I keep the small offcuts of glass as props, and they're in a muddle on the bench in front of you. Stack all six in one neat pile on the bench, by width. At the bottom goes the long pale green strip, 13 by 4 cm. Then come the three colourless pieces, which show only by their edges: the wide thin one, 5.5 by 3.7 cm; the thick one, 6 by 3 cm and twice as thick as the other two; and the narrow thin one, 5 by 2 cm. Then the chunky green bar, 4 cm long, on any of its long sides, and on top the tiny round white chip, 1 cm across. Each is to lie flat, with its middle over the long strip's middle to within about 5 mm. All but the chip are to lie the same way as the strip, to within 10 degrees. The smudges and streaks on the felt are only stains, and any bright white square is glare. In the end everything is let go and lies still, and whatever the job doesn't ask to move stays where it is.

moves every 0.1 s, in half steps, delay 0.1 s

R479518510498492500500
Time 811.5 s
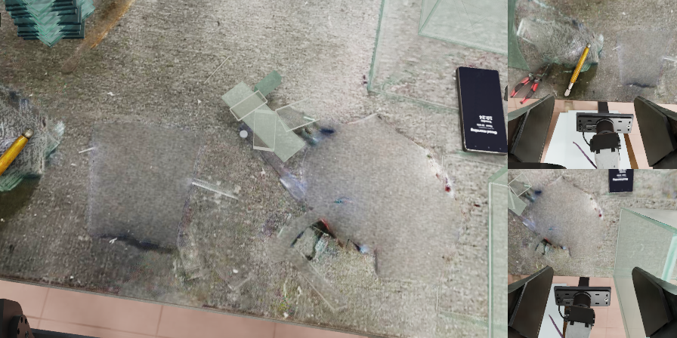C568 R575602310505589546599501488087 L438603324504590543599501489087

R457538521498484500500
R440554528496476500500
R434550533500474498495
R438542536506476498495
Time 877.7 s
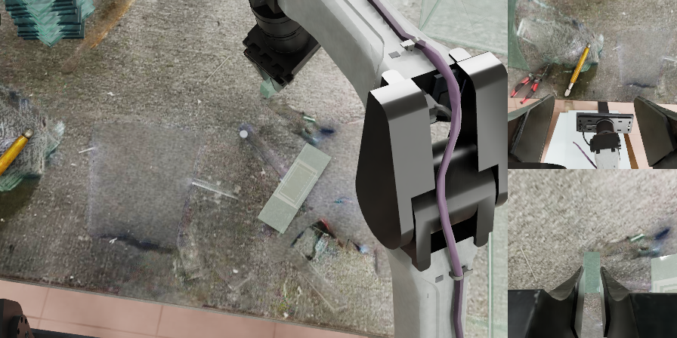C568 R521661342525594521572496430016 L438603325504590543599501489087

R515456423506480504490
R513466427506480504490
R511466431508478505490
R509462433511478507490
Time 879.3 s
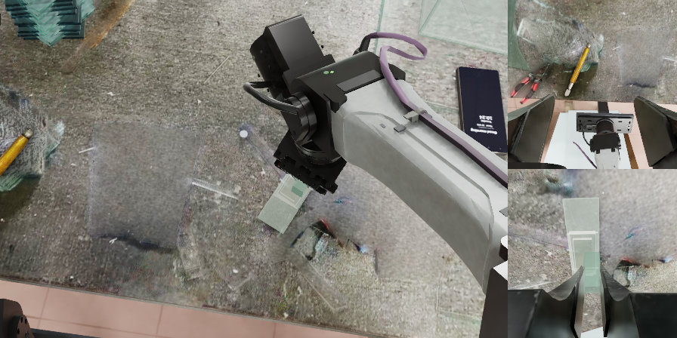C568 R528663312521594526583496444016 L438603325504590543599501489087

R491508509502494504490
R491508509500494504490
R492508507500494504490
R492504505500494504490
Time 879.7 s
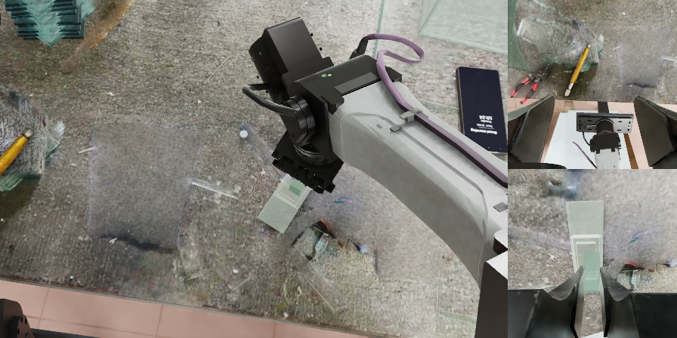C568 R528664313521594527583497445016 L438603325504590543599501489087

R494500502500494504490
R494496504500494504490
R494496502500494504490
R494496502500494504490
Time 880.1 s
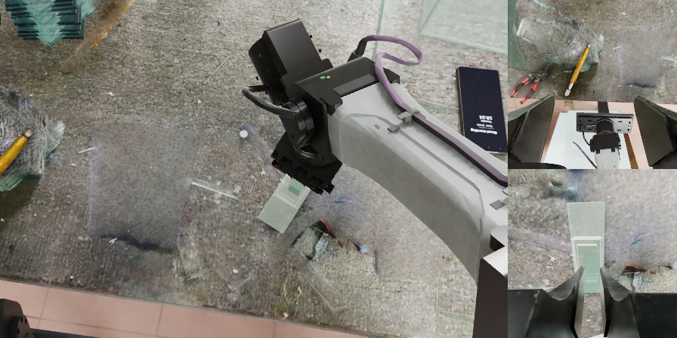C568 R528665313521594527583498445016 L438603325504590543599501489087

R494496502500494502490
R496496502
R496496502
R498496502
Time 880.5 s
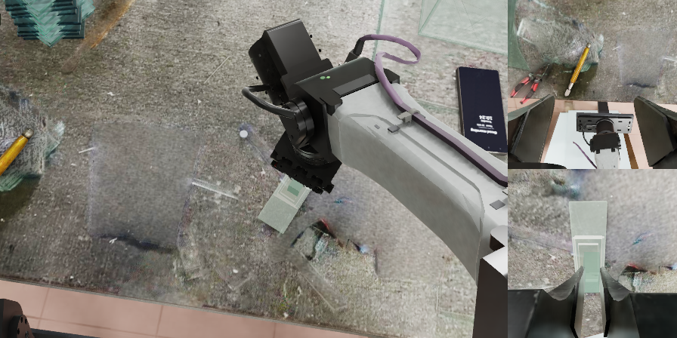C568 R528665313520594527584498446016 L438603325504590543599501489087

R498496502
R498496504
R498496504
R498496502
R498496504
R498496502
R498496504
R498496504
R498496502
R498496502
R498496502
R498496502
R498496502
R498496502
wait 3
R500500502
R500500504
R500500504500500500514
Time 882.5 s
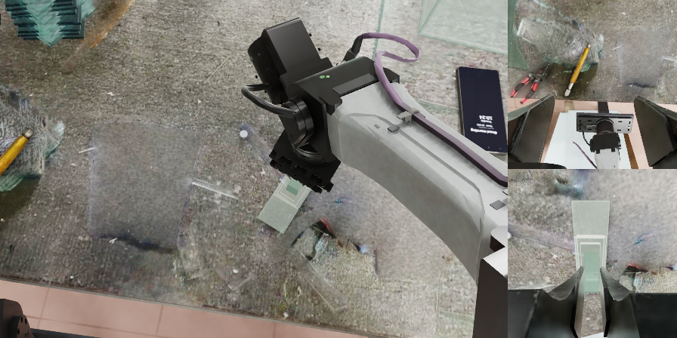C568 R527665313519594528585498447016 L438603325504590543599501489087

R502502502500500500514
R502504500498500500513
R502504500
R502504500
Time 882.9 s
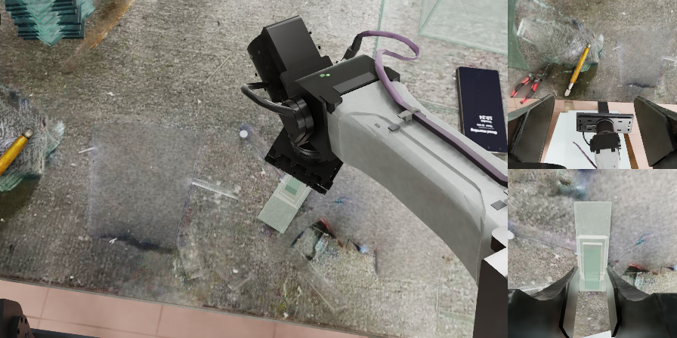C568 R527664314519594528585499447029 L438603325504590543599501489087

R502504498
R502504498
R502474498
R502444498
R491426509496500502500
R485424509490498503500
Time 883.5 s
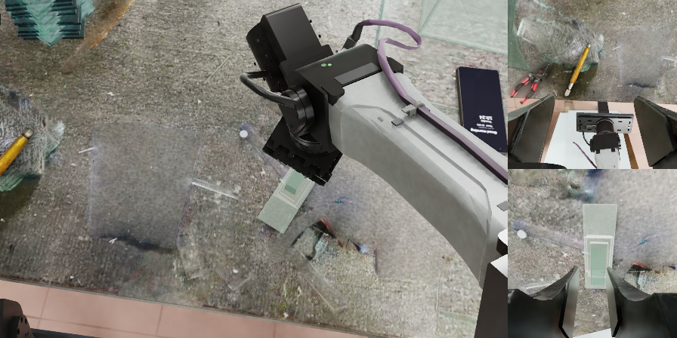C568 R525658317517594531585502447029 L438603325504590543599501489087

R471452518482496503500
R462488523474492502500
R459520521468490500500
R457530521466490500500
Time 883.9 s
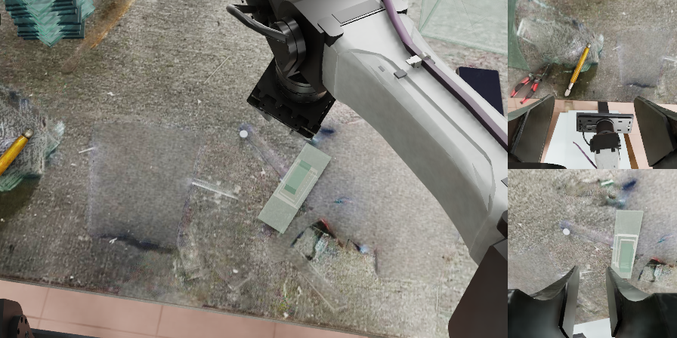C568 R518650327512595530586505448029 L438603325504590543599501489087

R454524527470490504500
R456520525472490504500
R472544506476490502500
R489562485478492500500
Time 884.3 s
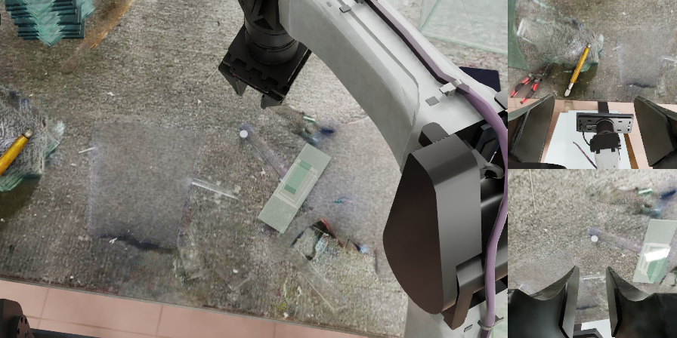C568 R509652336507597523587505451029 L438603325504590543599501489087

R500570474480494497500
R500558478484494497500
R501558484488496497500
R501556488492496499500
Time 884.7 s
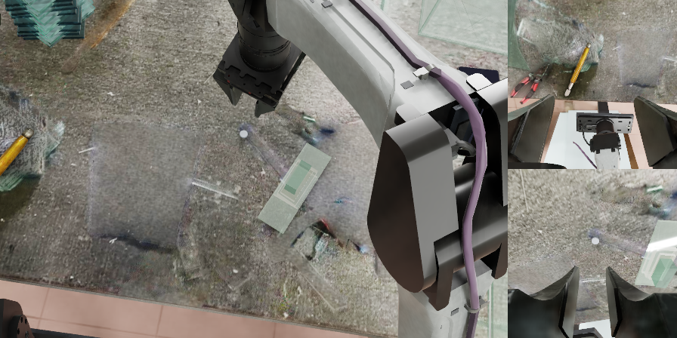C568 R509658335508598518587502452029 L438603325504590543599501489087

R501556488492496499500
R501552488492496499500
R501548490492496499500
R503548488492496499500
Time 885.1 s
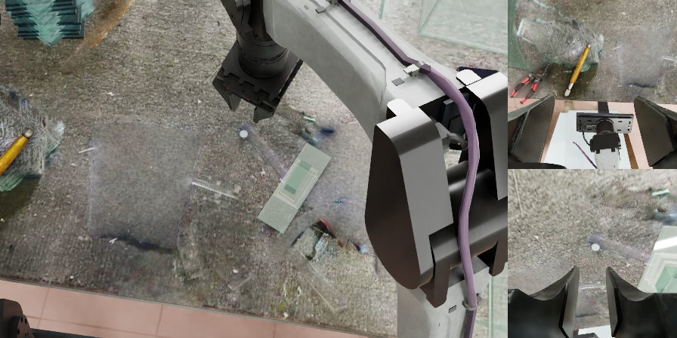C568 R509662335507598518588502452029 L438603325504590543599501489087

R503548486492496497500
R503550486492496497500
R503544486492496497500
R505538486492496497500
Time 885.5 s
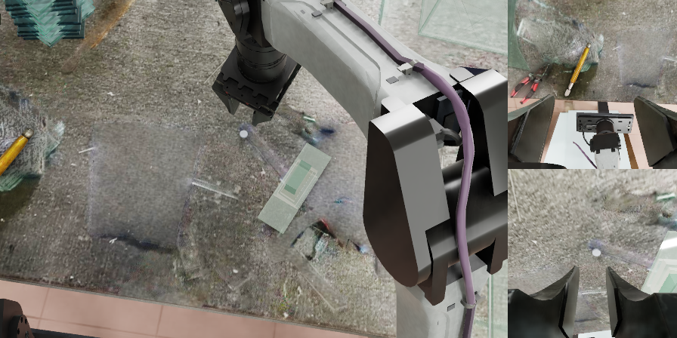C568 R509665335507598518588502452029 L438603325504590543599501489087

R505532486492496497500
R505530484492498497500
R505530484492498497500
R505530482490498497500
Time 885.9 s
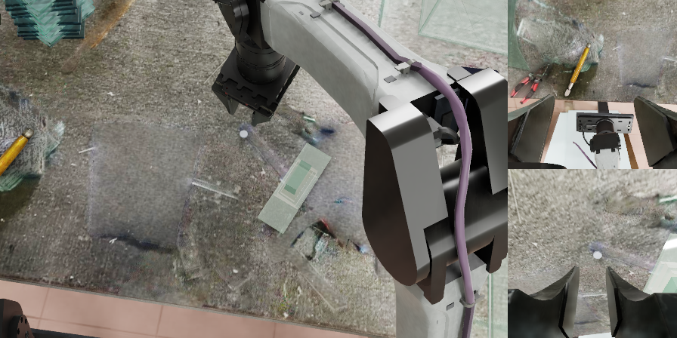C568 R509665335507598518588503452029 L438603325504590543599501489087

R505526486492498497500
R503516490494498498500
R500506494
hold
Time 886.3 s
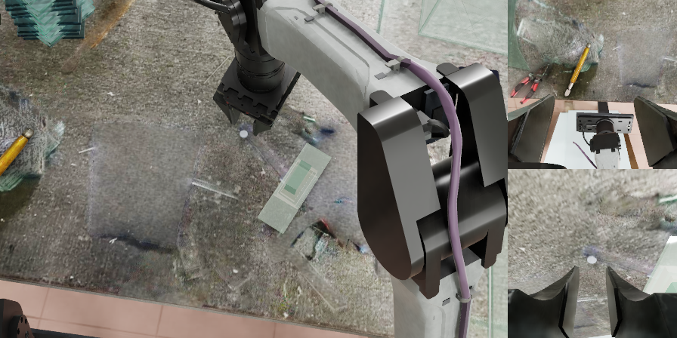C568 R510669333508599515588500453029 L438603325504590543599501489087

hold
hold
R500506498
R500514498
R500518498
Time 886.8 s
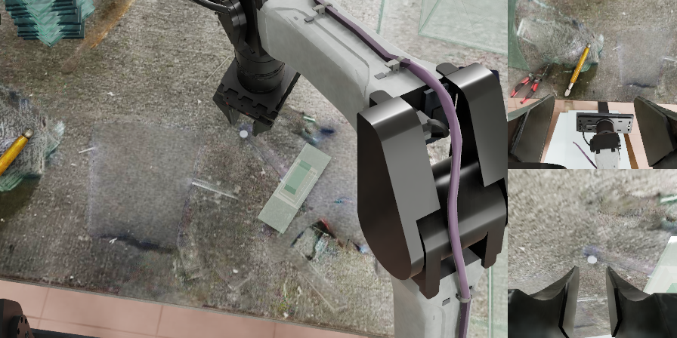C568 R510670333508599514588500453029 L438603325504590543599501489087

R498518500
R498518502
R498518502
R498516502
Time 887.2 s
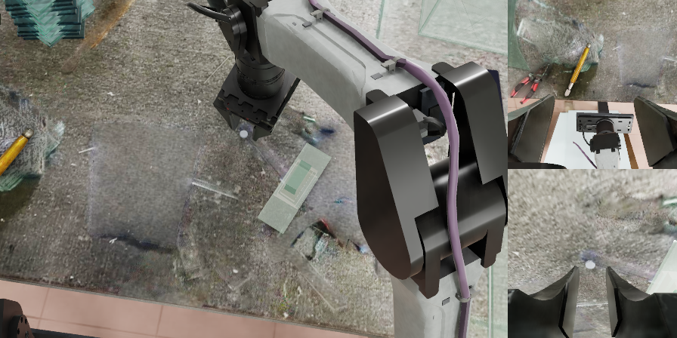C568 R510672333508599515588500453029 L438603325504590543599501489087

R498512502
R498508500
R498506500
R498504500
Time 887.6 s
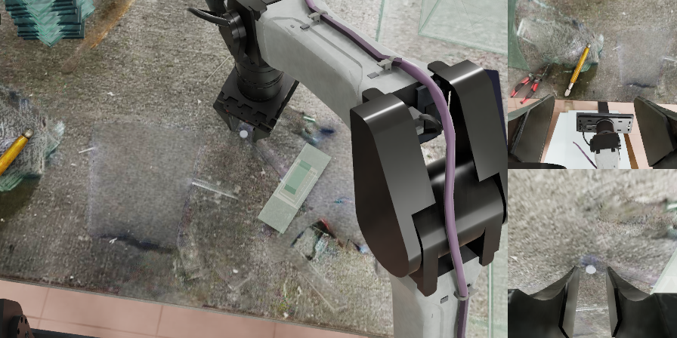C568 R510673333508599515588500453029 L438603325504590543599501489087

hold
hold
hold
hold
hold
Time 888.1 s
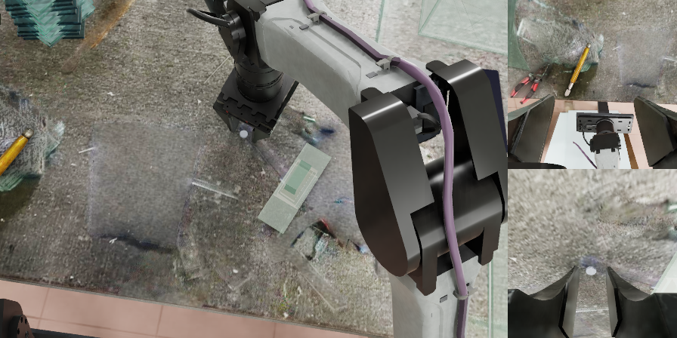C568 R509674333508599515588500453029 L438603325504590543599501489087

hold
R498500500500500500470
R500500500500500500470
R500500500500500500484
R500500500500500500490
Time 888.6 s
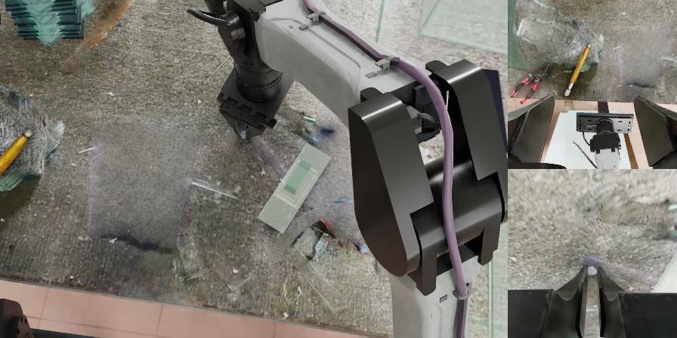C568 R509674333508599515588500453010 L438603325504590543599501489087

R500500500500500500490
R500500500500500500490
R500468500
R500434500
R502402498
R508378493
R533380460
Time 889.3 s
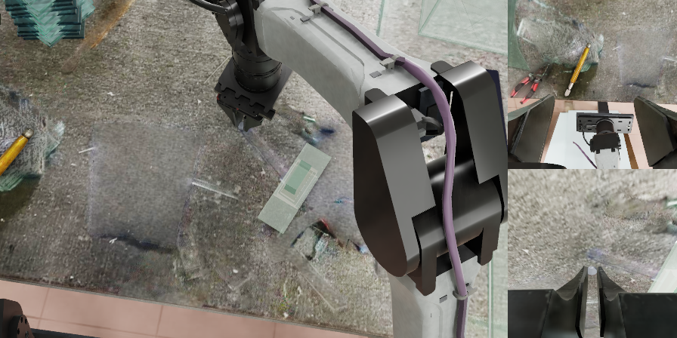C568 R508667335508598516588501453010 L438603325504590543599501489087

R557382432
R574404412
R580430410
R582460414
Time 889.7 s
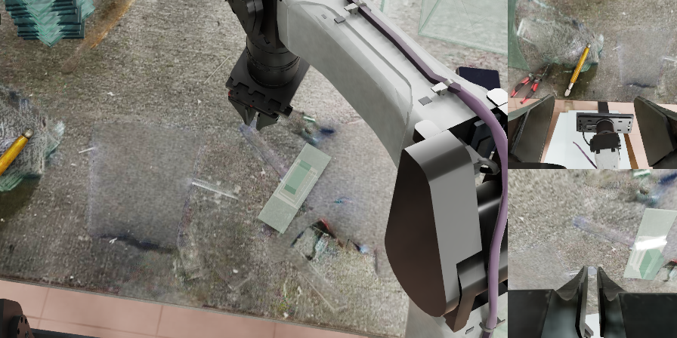C568 R515655325508598516589501454010 L438603325504590543599501489087

R560474442
R551482454
R545484463506498504490
R549488460506500504490
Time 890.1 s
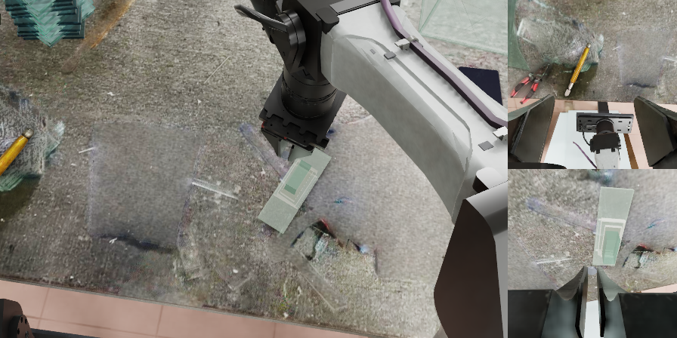C568 R523656315510599511589496454010 L438603325504590543599501489087

R535480479510500505490
R516488501512500505490
R505498512512500505490
R503504514510500503490
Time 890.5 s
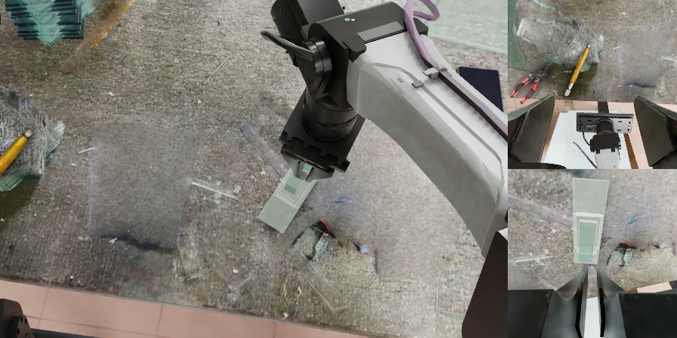C568 R527658311509599511589497454010 L438603325504590543599501489087

R503504514508500503490
R503500514508500503490
R505502510506500502490
R505506508
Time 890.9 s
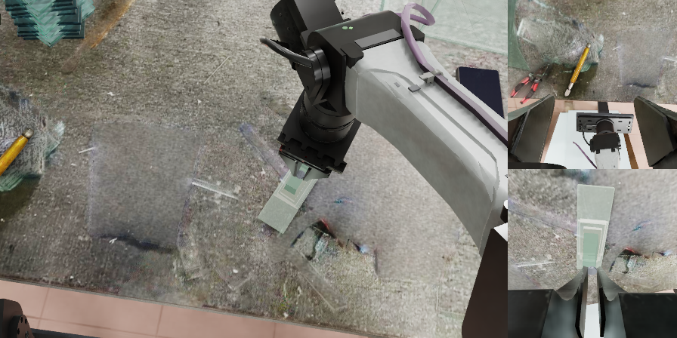C568 R526659313508599514589499454010 L438603325504590543599501489087

R505508508
R505508508
R507508508
R506504506
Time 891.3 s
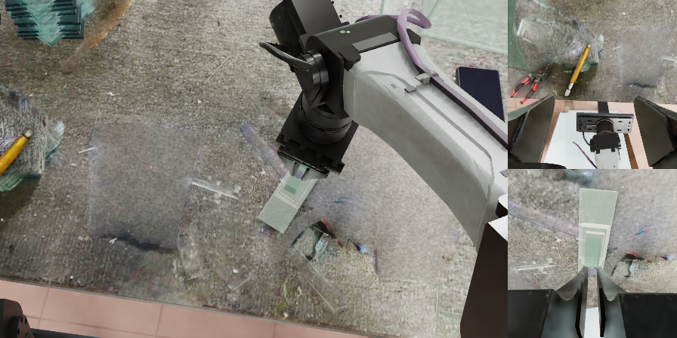C568 R526661313508599514589499454010 L438603325504590543599501489087

R506500504
R506498502
R508498501
R508498501
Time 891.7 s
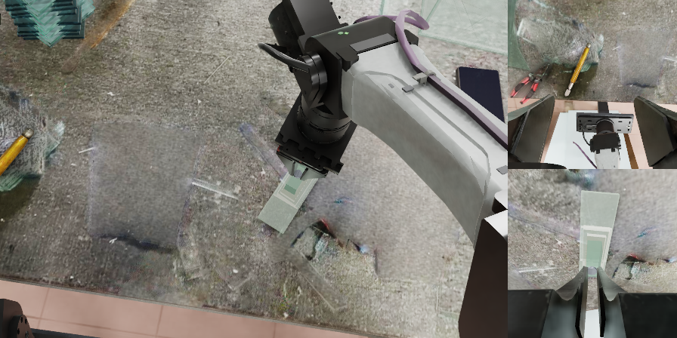C568 R526662314508599515589500454010 L438603325504590543599501489087

R508496501
R506496502
R504496502
R502496502
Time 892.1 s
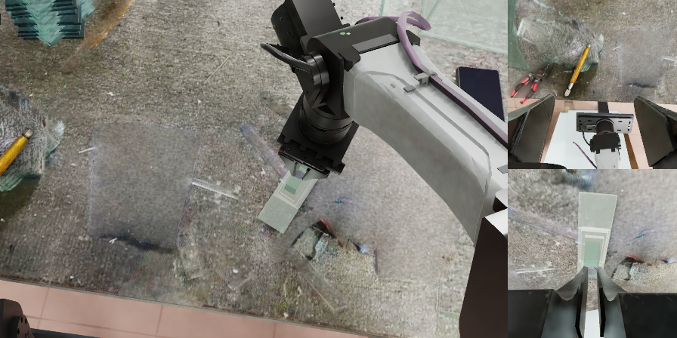C568 R527662314508599514589499454010 L438603325504590543599501489087

R502494502
R502494502
R500494502
R500494502
R500496502
R500496502
R500496502
R500496502
R500496502
R500496500
R500496500
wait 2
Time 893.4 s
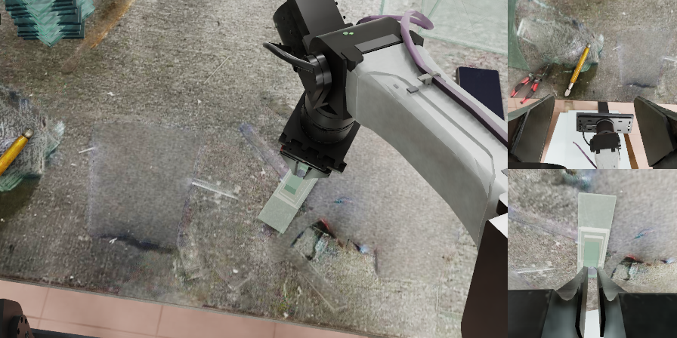C568 R527661314508599515589500454010 L438603325504590543599501489087

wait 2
R500502500
R500504500
R500504500500500500515
R500504500500500500515
R500504498500500500513
hold
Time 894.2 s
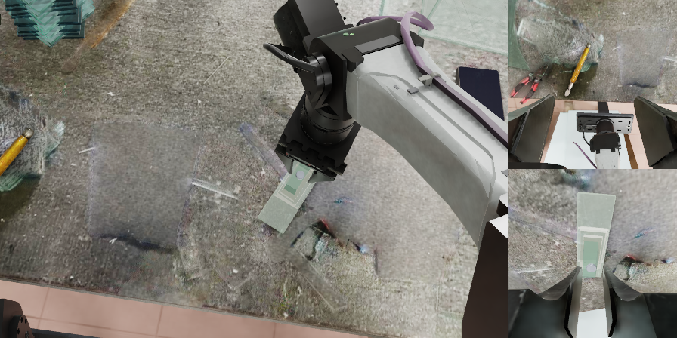C568 R527662314508599515589500454024 L438603325504590543599501489087

hold
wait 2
R500472500
R500444500
R498418500504500498500
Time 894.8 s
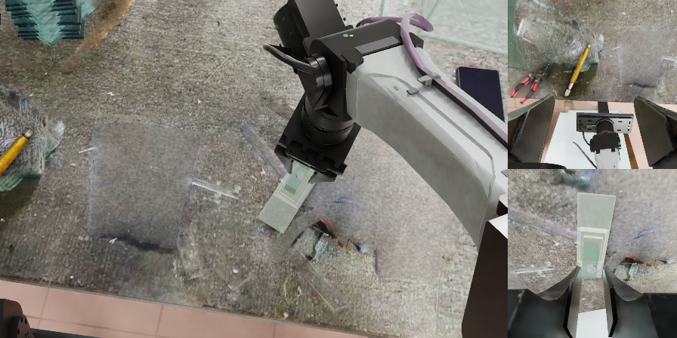C568 R527661314508599515589500454024 L438603325504590543599501489087

R496400494508500495500
R496408474517502487520
R495420458525502478520
R493432452532504474529
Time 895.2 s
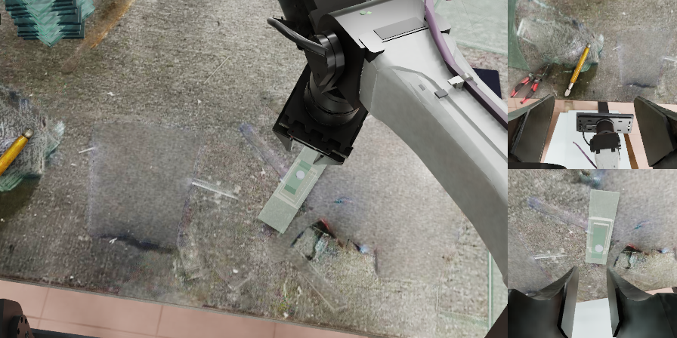C568 R524646314509596527590504457044 L438603325504590543599501489087

R499442454536508471517
R512470469522512476510
R519488485511514481500
R524502496503514486500
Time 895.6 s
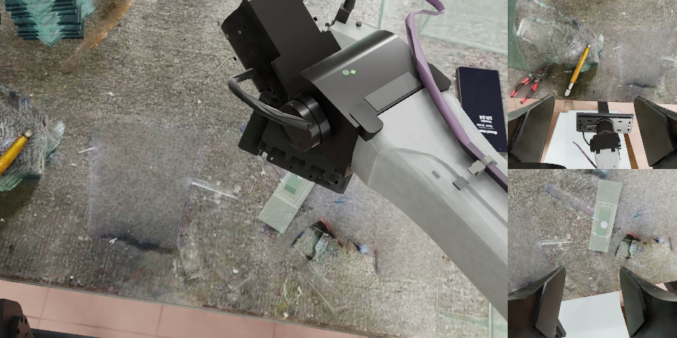C568 R521638309515590542591504459060 L438603325504590543599501489087

R522504496499512490500
R518506495499510492500
R516506493497508492500
R512506493497506492500
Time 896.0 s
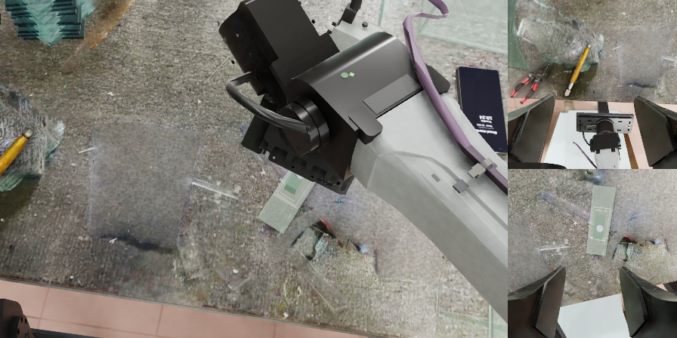C568 R523638309519589542589502455060 L438603325504590543599501489087

R508504495498504496500
R504504498
hold
hold
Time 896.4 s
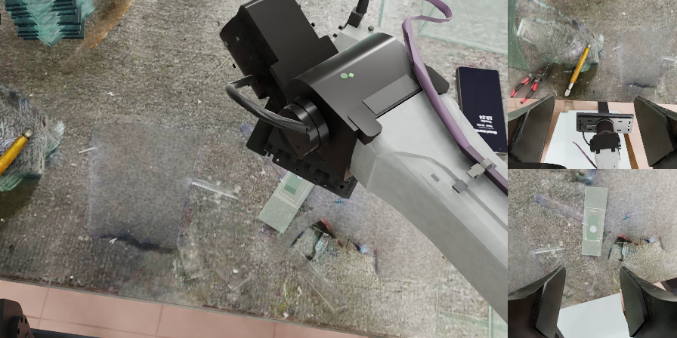C568 R524638308521589541589501454060 L438603325504590543599501489087

hold
hold
hold
hold
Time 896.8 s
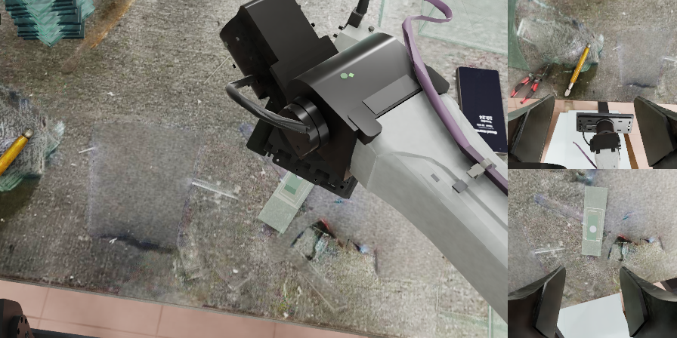C568 R524638308521589541589501454060 L438603325504590543599501489087

hold
hold
hold
hold
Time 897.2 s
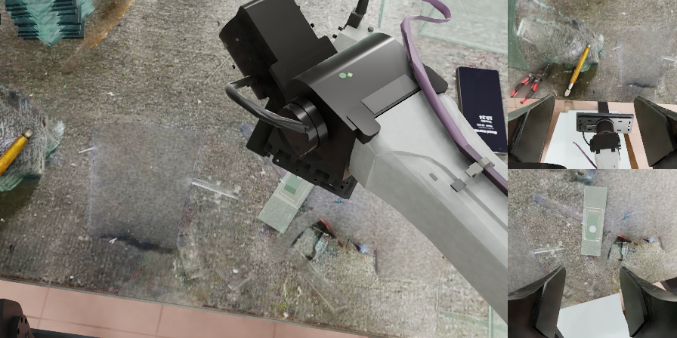C568 R524639308521589541589500454060 L438603325504590543599501489087

hold
hold
hold
hold
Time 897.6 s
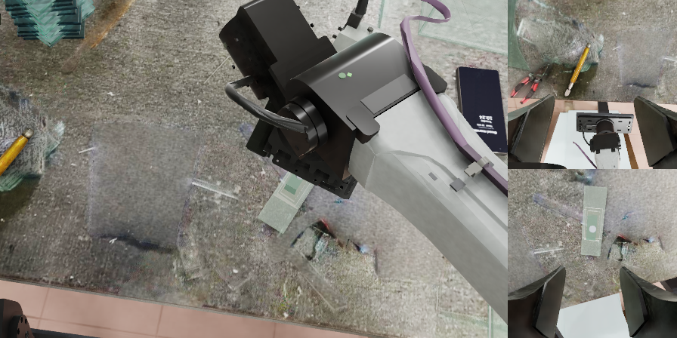C568 R524639308521589541589500454060 L438603325504590543599501489087

done
